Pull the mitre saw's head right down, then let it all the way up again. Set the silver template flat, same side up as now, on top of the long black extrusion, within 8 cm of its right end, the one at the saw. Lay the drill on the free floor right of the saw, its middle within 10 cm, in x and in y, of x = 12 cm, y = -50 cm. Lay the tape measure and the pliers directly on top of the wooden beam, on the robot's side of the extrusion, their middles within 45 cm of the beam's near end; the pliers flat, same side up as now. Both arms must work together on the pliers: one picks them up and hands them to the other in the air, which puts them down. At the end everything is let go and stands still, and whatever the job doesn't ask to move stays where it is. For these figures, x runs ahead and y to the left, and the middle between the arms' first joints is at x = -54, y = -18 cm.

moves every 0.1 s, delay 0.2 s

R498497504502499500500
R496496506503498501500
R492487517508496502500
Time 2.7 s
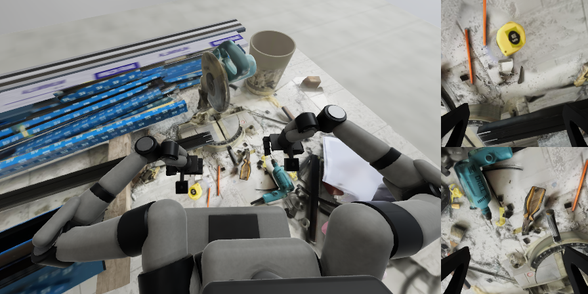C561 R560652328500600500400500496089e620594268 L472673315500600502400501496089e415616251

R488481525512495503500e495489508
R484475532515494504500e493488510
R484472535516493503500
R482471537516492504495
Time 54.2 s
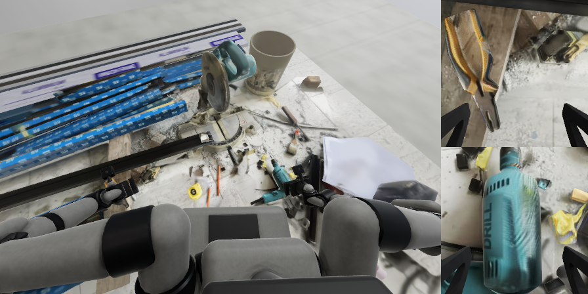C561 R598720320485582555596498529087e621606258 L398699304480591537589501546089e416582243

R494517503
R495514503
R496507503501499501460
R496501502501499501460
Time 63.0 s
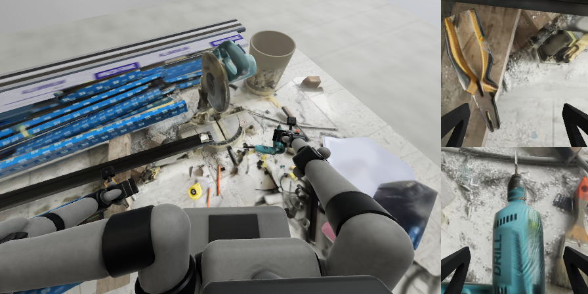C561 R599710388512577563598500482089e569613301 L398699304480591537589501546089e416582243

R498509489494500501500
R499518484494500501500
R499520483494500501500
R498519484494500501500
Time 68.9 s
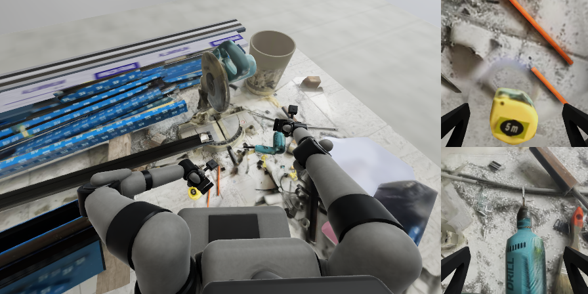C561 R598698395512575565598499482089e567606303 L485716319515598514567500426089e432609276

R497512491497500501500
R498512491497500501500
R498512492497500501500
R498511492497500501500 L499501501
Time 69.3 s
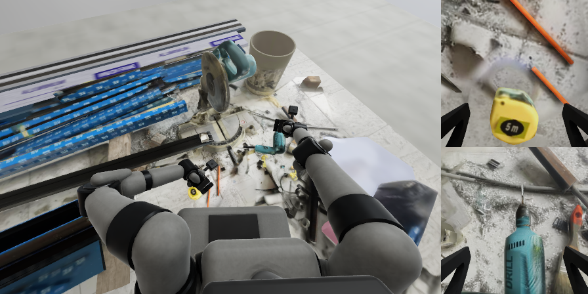C561 R598699394512575565598499482089e567606303 L485716319515598514567500426089e432609276

R499511492497500500500
R499511492497500501500
R499511492497500501500
R499512491497500501500
R499512491497500501500 L498505500
R499511491497500500500 L498510499
R498511492497500500500 L498516496500499500500
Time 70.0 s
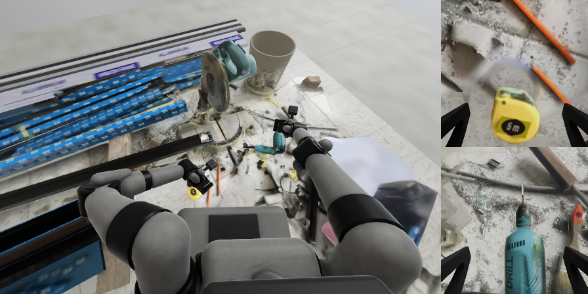C561 R598699394512575565598499482089e567606303 L484716319515598514567500426089e432610276

R498511493497500501500 L501520494499498499500
R498511492497500501500 L500522493
R499511491497500501500 L498521494500498499500
R499512491497500500500 L497518494
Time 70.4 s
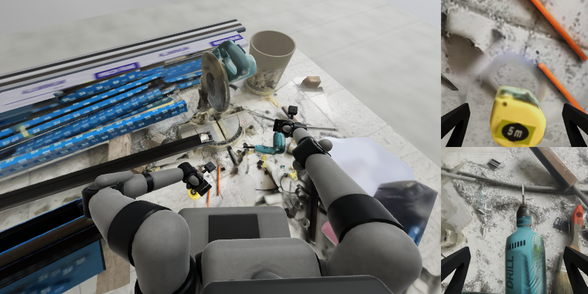C561 R597699395512575565598500482089e567606303 L481724317513598514568501427089e432613275

R499512491497500500500 L496516492
R498511492497500501500 L494513491
R498511493497500501500 L493511490
R499511492497500501500 L490511489
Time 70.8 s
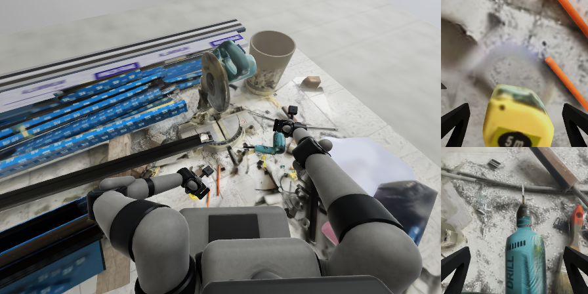C561 R597699394512575565598500482089e567606303 L480729315513598515569501428089e432617274

R500512491497500500500 L488511489e493506490
R500512491497500500500 L490509489e494506490
R499512491497500501500 L493507489
R500512491497500501500 L500502494500499499460
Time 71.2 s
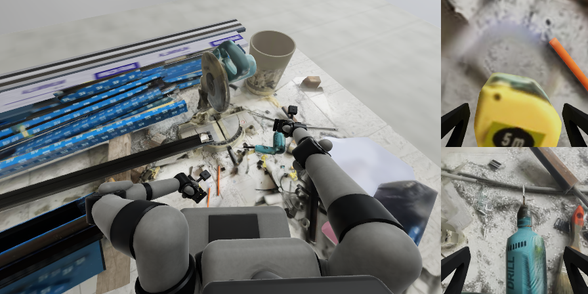C561 R597699395512575565598500482089e567606303 L475733312513598515569502428089e431618272

R499511491497500501500 L503500498500500498460
R499511491497500500500 L505500499500500498460
R499512491497500500500 L504499500500500499460
R498511493497500501500 L504499500500500499460
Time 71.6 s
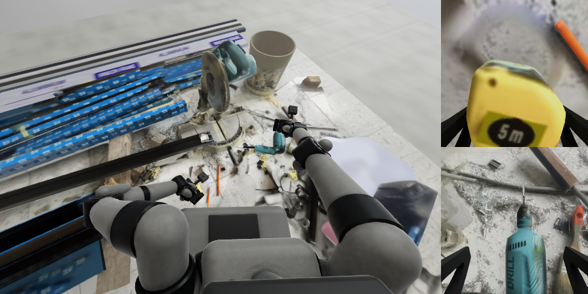C561 R597699394512575565598499482089e567606303 L474735310513598514570501428075e430619270

R497511493497499501500 L503499500500500499460
R499511492497500501500 L503492500
R500512491497500500500 L503485500
R500512491497500500500 L497473500
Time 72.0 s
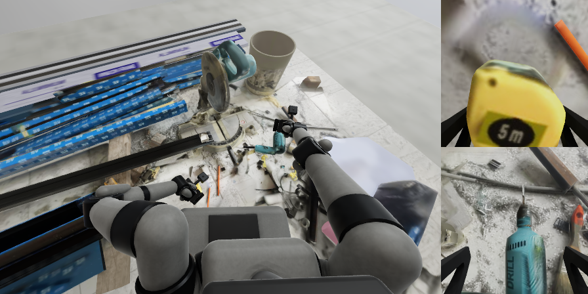C561 R597699394512575565598500482089e567606303 L474735310513598514569501428075e430618270

R499512491496500501500 L489464503
R500512491497500501500 L478463504
R500512491497500500500 L473467503
R500512490496500500500 L478475501
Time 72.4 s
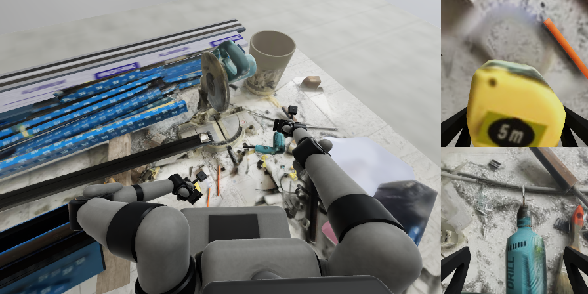C561 R597699395512575565598500482089e567606303 L471725309514598514569501427075e426611268

R499512491497500501500 L486481501
R499512491497500501500 L496489502
R499512491497500501500 L504494502
R500512491497500500500 L506497501
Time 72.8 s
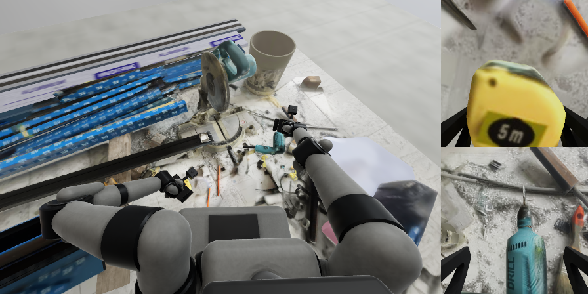C561 R597699395512575565598500483089e567606303 L462717309512598514570502428075e422602264

R500512491497500500500 L506497501
R500512491497500500500 L506497501
R500512491497500501500 L506497501
R499512491497500501500 L507497501
R500510492497500500500 L506497501
R500509493497500500500 L504498502
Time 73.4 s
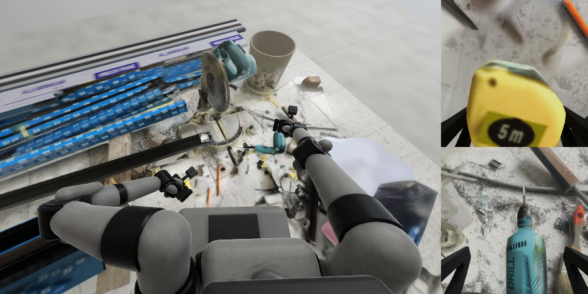C561 R597699394512575565598500482089e567606303 L462717309513598514570501428075e422601264

R499508493 L504498501
R500509493 L503498501
R499508494 L503498501
R499508494 L503498502
R500509493 L503498502
R500509493 L503498502
R500509492 L503498502
R500509493 L503498502
R499508494 L503499501
R499509493 L502499500
R500509492
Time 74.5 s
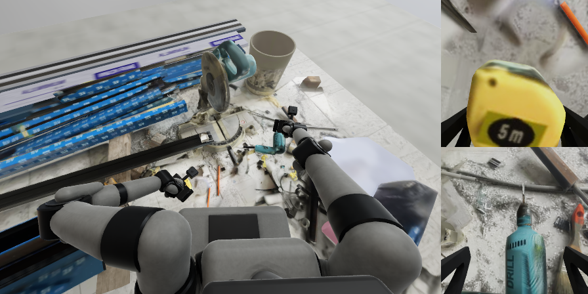C561 R597699394512575565598500482089e567606303 L463716309513598514569501428075e422601264

R499509493
R499508494
R499508494
R499508494 L499500501e500500499
R499508494 L492501502502500501490e498499497
R500508494 L483502504505501502490e496497493
R500506494 L472502505508503503490e494495489
R500506494 L463502504509504505490e492493485
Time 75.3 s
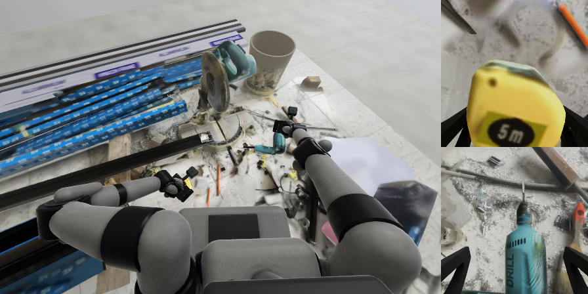C561 R597700394512575565598500482089e567607303 L461716310514598517569503427075e422600263

R499505496 L456502500510505506490e491491483
R499505497 L452500497510507506490e491489480
R499505497 L451498493510510506490e491487479
R499506495 L447497486509511508490e491485477
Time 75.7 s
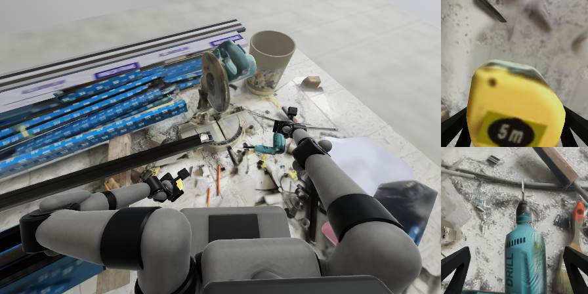C561 R597700393512576564598500482089e567607303 L450716312511595529563516424075e419598258

R500506495 L448494479508514508490e493483477
R500505495 L452492471505516508490e494481477
R500505496 L454492463502518508490e496479477
R500505496 L458492455500520507490e497478478
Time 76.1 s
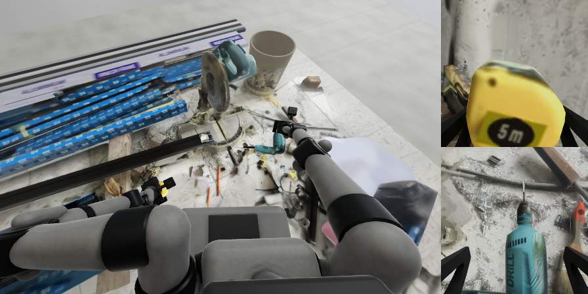C561 R597700394512576564598500482089e567607303 L431712306511591540542532415075e416591248

R500505496 L462491447497521506490e499477480
R500505495 L463489441494520506490e501476481
R500506495 L466488436491520505490e503476483
R499505496 L470488431489519505490e504477485
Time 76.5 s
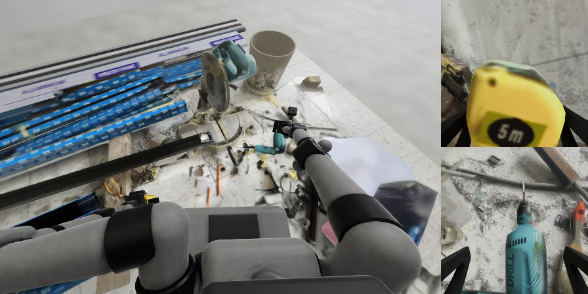C561 R597700394512576564598500482089e567607303 L421709289516592535516533407075e416583241

R500505496 L472487430487518504490e505478487
R500505496 L476485431486516503490e505480490
R499505496 L477484436487514503490e506482492
R500505495 L480484442487512502490e506484494
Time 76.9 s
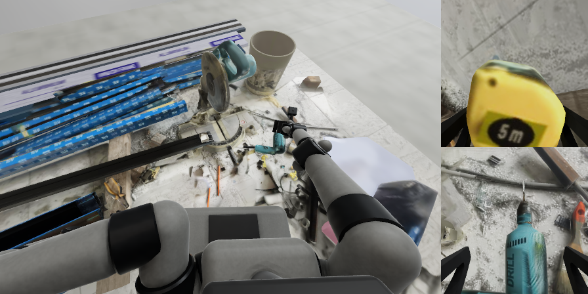C561 R597700394512576564598500482089e567607303 L413703264520597516488519403075e417574236

R500505495 L486486452489510501490e505488496
R499505496 L487489464492507501490e504491497
R500505496 L489492478495503502490e502494498
R500504496 L493497490e501497500
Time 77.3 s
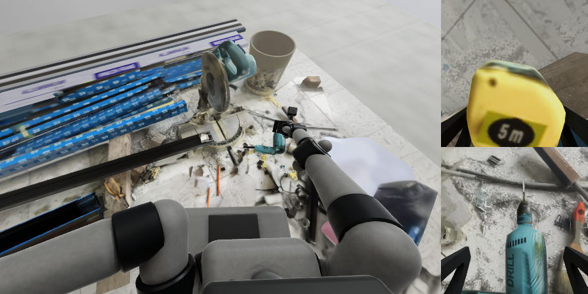C561 R597700394512576564598500482089e567607303 L408697242521598496470502405075e419568233

R499504496 L495499495
R500504496 L498500498
R499505497 L498500499
R499505497 L497500498
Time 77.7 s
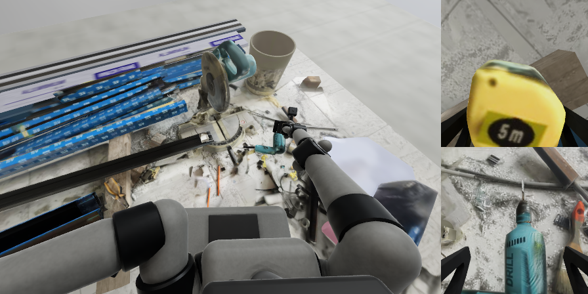C561 R597700393512576564598500482089e567607303 L406696240520598494470500405075e420567233

R500505496 L497500498
R500505495 L497500498
R500505495 L497500498
R499505496 L497500498
R499504497 L497500499
R499504497 L498500500
R500505496
R500505496
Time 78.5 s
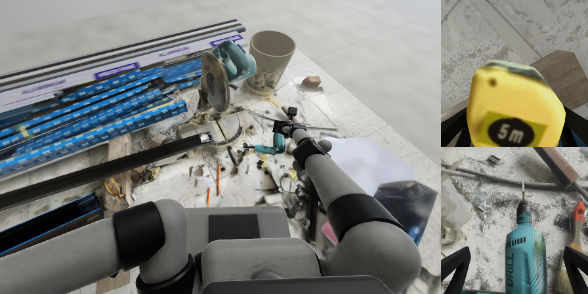C561 R597700393512576564598500482089e567607303 L406696239520598494470500405075e420567233

R500505496
R500505495
R500505495
R499504497
R499504497
R499504496 L498502495
R500505495 L497504490
R499504497 L494509479
R499504497 L493513471
R500504497 L494515466
R500505496 L495515468
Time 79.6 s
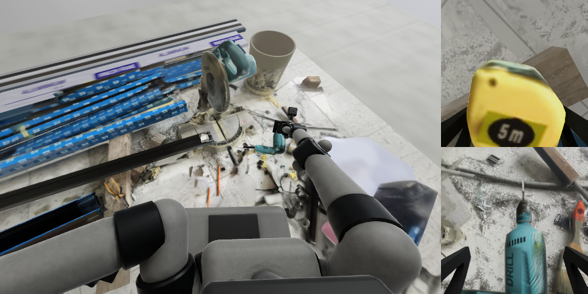C561 R597700393512576564598500482089e567607303 L403698232518598494470500405075e419570234

R500505496 L494518470500501499490
R500505496 L495521471
R500505496 L499526483
R500505496 L503528492
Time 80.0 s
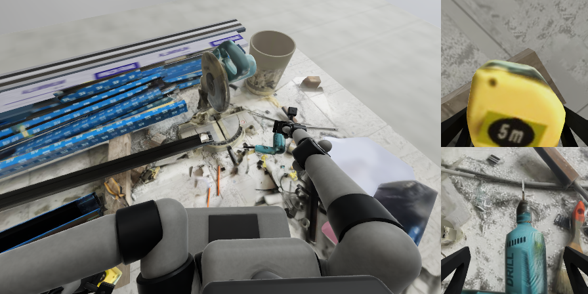C561 R597700393512576564598500482089e567607303 L400705221518598494469500405075e417578236

R500505496 L504521499
R500504496 L503514502
R500502498 L501508501
L498506500
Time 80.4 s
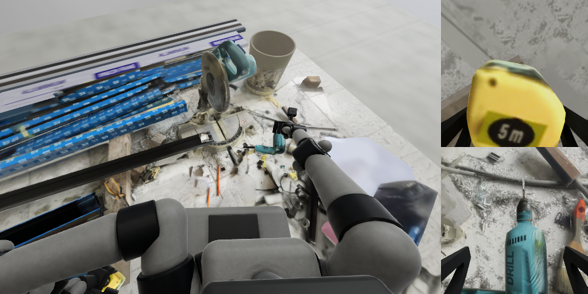C561 R597701393512576563598500482089e567607303 L402713219520598493467500405075e415586238

L500504501500499500516
R501501498 L500502501500499500516
R501501498 L500501501500499500515
R499501500
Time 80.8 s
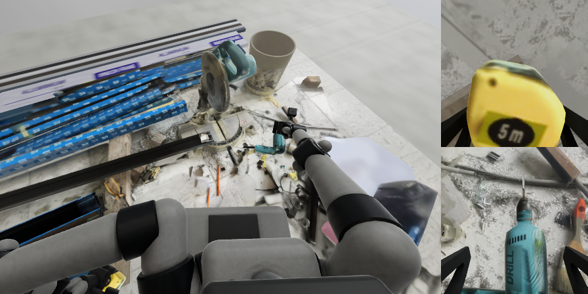C561 R597701393512576563598500482089e567607303 L401714218519598493467499405081e415588238

hold
hold
hold
L501495501
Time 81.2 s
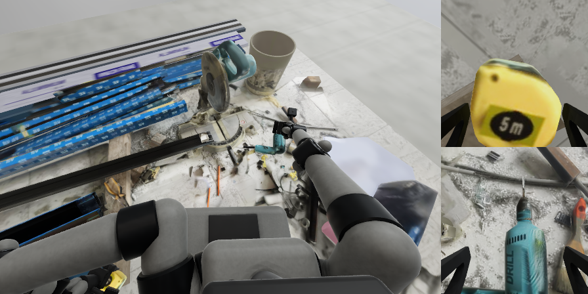C561 R597702393512577563598500482089e567607303 L401714218519598493468499405089e415587238

L501490500
L502478501
L504468498
L507463499
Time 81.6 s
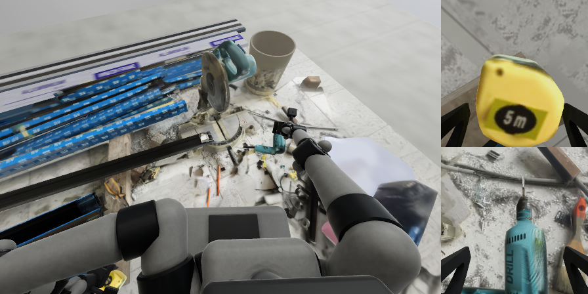C561 R597702392512577563598500482089e567607303 L400712220518598494469500405089e415585238

L508464500
L509473501
L507481500
L506491498
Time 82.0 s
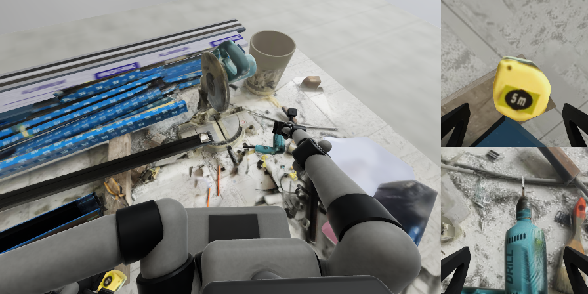C561 R597702392512577563598500482089e567607303 L403699220518598494469500405089e418573235

L505496498
L504499497
L504499497
L504500498
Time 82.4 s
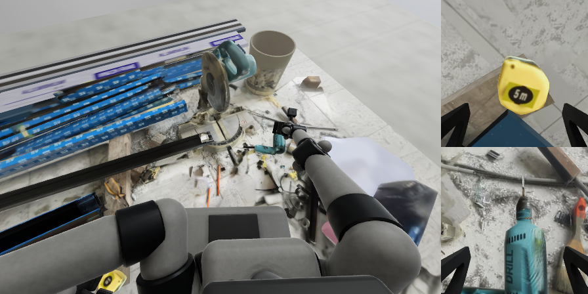C561 R597702392512577563598500482089e567607303 L403696220518598494469500405089e420569233

L504500498
L503499498
L504500498
L504500498
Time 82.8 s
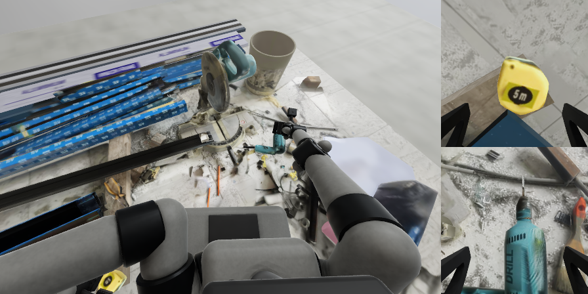C561 R597702392512577563598500482089e567607303 L403696220518598494469500405089e420569233

L504499498
L503499498
L503500498
L503500498
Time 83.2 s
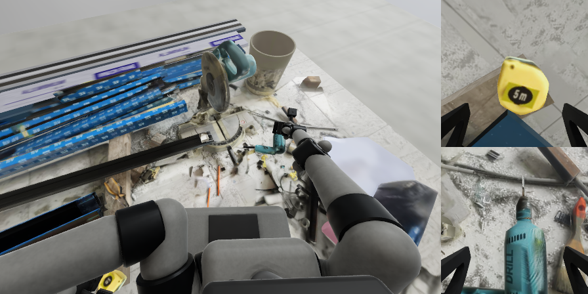C561 R597702392512577563598500482089e567607303 L404696220518598494469500405089e420569233

L503499498
L503499498
L503500498
L503500498
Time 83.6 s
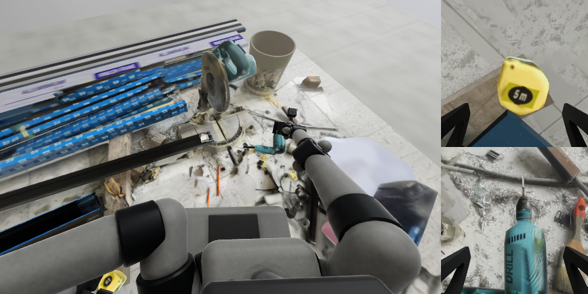C561 R597702392512577563598500482089e567607303 L404696220518598494469500405089e420569233

L503500498
L503499498
L503499498
L503500498
L503500498
L503499498
done
